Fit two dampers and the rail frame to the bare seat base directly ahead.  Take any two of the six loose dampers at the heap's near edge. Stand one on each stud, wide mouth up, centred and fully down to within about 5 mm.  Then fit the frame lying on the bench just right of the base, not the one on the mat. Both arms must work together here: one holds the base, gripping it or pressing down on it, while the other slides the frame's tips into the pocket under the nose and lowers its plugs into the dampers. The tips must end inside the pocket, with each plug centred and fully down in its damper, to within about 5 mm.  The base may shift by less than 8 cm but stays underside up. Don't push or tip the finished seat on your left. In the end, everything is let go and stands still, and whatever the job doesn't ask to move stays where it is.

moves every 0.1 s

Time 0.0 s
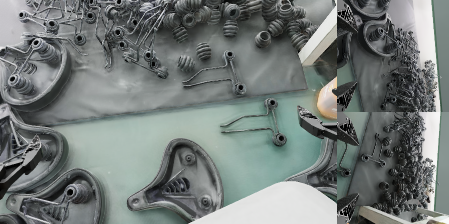C572 R583667315465558574591502542093e590658196 L418666294508556582599502489093e447658178

R499511514500503500479
R498522527500506500479
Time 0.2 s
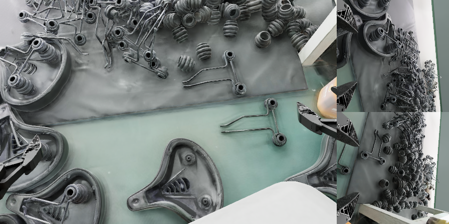C572 R584669317467558575592501540090e589658197 L418666294508556582599502489093e447658178

R492534541499509500483
R491540551499511500493e485508530
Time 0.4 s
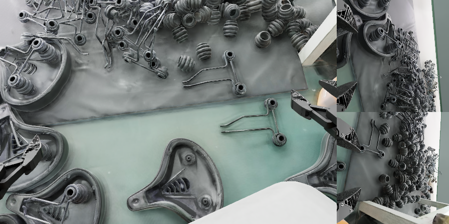C572 R584675325473558577594500533073e585660202 L418666294508556582599502489093e447658178

R487543555500510501500e485507533
R491544554499511500500
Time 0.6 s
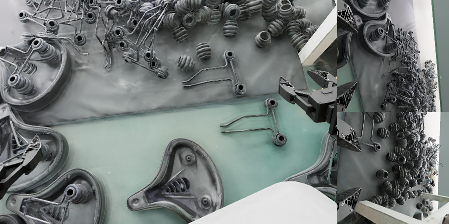C572 R582686339482558579597500523072e581662210 L418666294508556582599502489093e447658178

R490545553499511500500
R489543555500511500500e491500539
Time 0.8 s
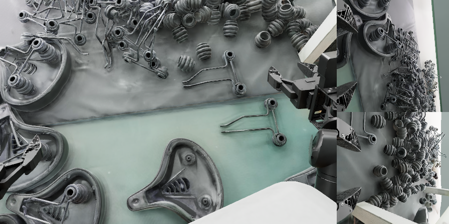C572 R581695351489558581599499514072e577662218 L418666294508556582599502489093e447658178

R491545554499511500500
R492545553498511500500
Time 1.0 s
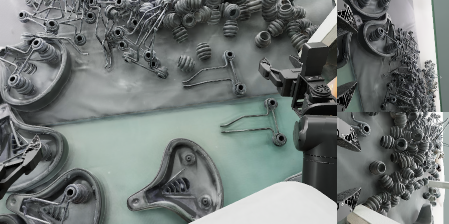C572 R580704362496558581600499505072e575662226 L418666294508556582599502489093e447658178

R491534542499508501500
R492524529499505500500
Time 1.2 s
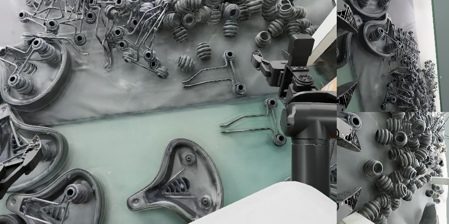C572 R578710370501558581600499500072e574660233 L418666294508556582599502489093e447658178

R497512514499503500500
R496504504e505499505
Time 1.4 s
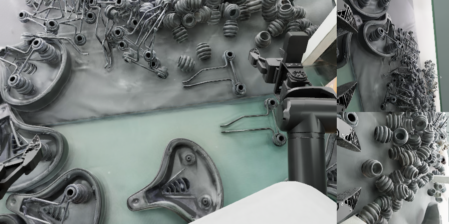C572 R577712372502559581600499498072e574660236 L418666294508556582599502489093e447658178

Re505500500
hold
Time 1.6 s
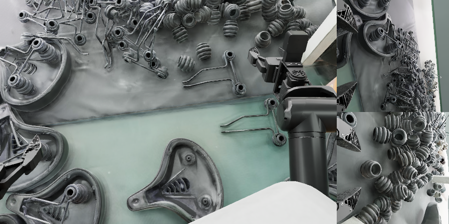C572 R577711372502559581600500498072e574660236 L418666294508556582599502489093e447658178

R500502499
R500502499
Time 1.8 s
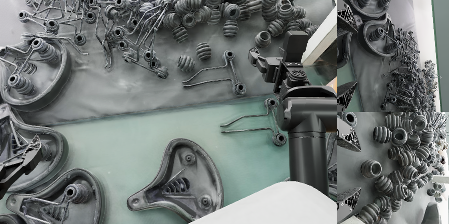C572 R577712372502559581600499498072e574660236 L418666294508556582599502489093e447658178

hold
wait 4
R501507513501502502500
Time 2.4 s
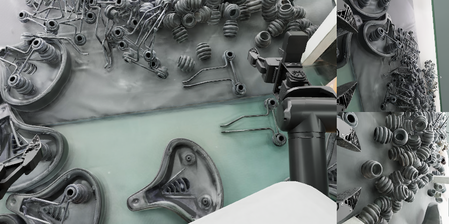C572 R577712372502559581600499498072e574660236 L418666294508556582599502489093e447658178

R501513526501503504500
R501517529499503503500
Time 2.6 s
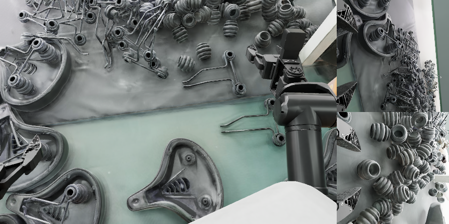C572 R577716378502559581600502496072e574658242 L418666294508556582599502489093e447658178

R501516528e512486533
R501512521e517488525
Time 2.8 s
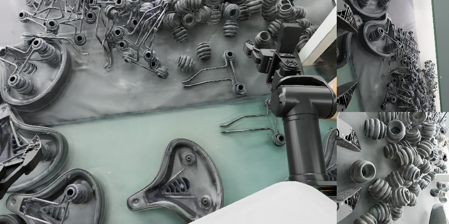C572 R577719383502559581600503495072e576655248 L418666294508556582599502489093e447658178

R504509514
R500504508500499500460
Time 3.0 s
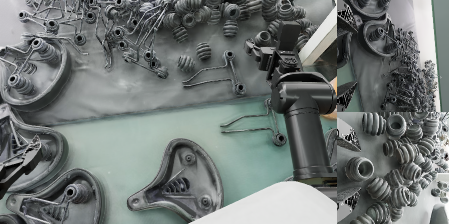C572 R577721385502559581600503495068e577654251 L418666294508556582599502489093e447658178

R499501503500500500460
R501499501500500500460e509499501
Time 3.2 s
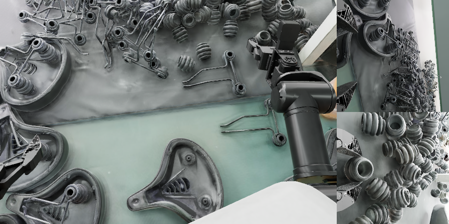C572 R577721386502559581600503495050e578653252 L418666294508556582599502489093e447658178

R500500500500500500460e509499500
R502499501501499499460
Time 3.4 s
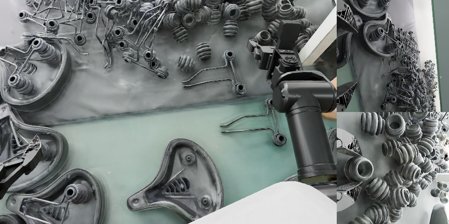C572 R577721386502559581600503496050e580653252 L418666294508556582599502489093e447658178

R500500500500500500460
hold
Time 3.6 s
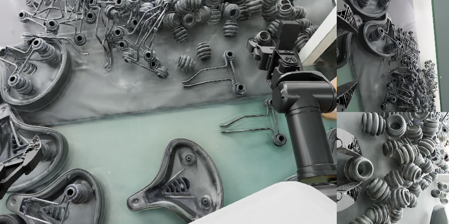C572 R577721386502559581600503495050e579653252 L418666294508556582599502489093e447658178

hold
hold
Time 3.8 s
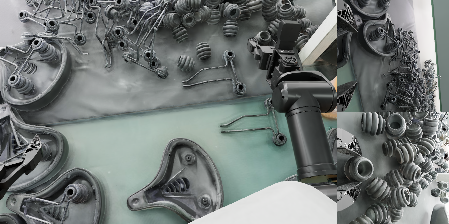C572 R577721386502559581600503495050e579653252 L418666294508556582599502489093e447658178

hold
hold
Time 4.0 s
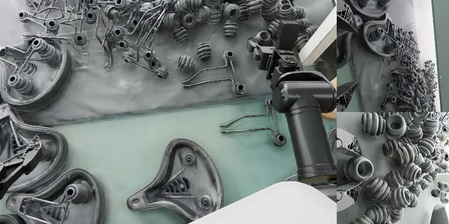C572 R577721386502559581600503495050e580653252 L418666294508556582599502489093e447658178

hold
hold
R497488491
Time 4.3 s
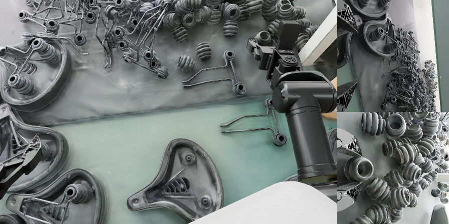C572 R577720385502559580600503495050e580654251 L418666294508556582599502489093e447658178

R495478481
R489468470501497500490
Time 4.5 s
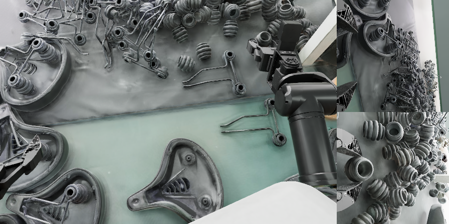C572 R576716382502559580600503495050e580655248 L418666294508556582599502489093e447658178

R485465460501495500490e523512458
R475469452502488499490e535507454
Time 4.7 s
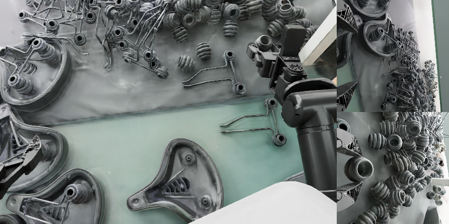C572 R572707372497559581600503501050e586658237 L418666294508556582599502489093e447658178

R466477446502480497490
R459485442500477497490
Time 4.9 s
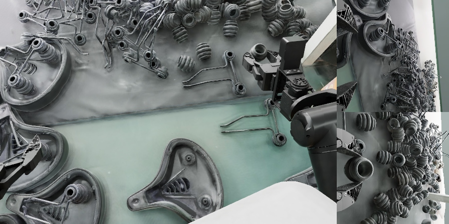C572 R564703361486558580599501516050e594658228 L418666294508556582599502489093e447658178

R459487442500476497490
R459487443501476497490
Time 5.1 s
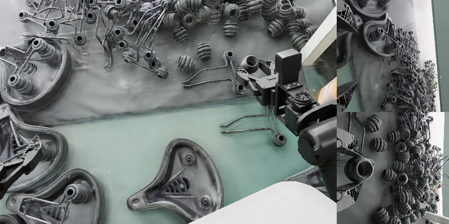C572 R558700352476558578596500529050e600657223 L418666294508556582599502489093e447658178

R459489442501476497490
R458491441501476498490
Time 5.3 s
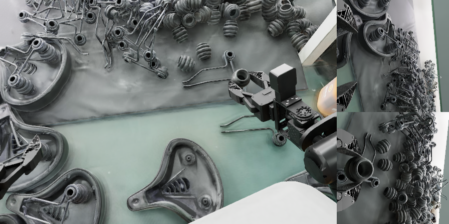C572 R547697337461557572587497549050e609654216 L418666294508556582599502489093e447658178

R459492442501476498490
R459497441500475497490
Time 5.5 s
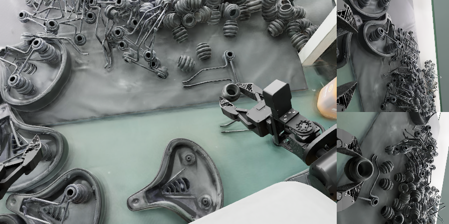C572 R539695326450558564577495564050e615650213 L418666294508556582599502489093e447658178

R459499441500475497490
R459505442501475497490e518486494
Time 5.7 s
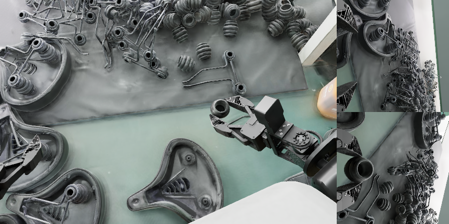C572 R531695314440558555564493577050e620646212 L418666294508556582599502489093e447658178

R458509442501475497490e513489498
R458513440500476498490
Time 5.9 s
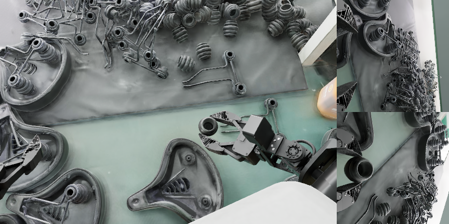C572 R522697302432559544549492587050e623644212 L418666294508556582599502489093e447658178

R459513442500476498490
R469512455500482498490
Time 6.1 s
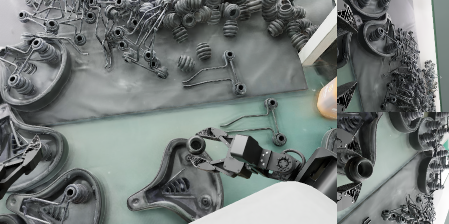C572 R515700290427560533534491593050e625642214 L418666294508556582599502489093e447658178

R478508469500487498490
R490504485500493499490
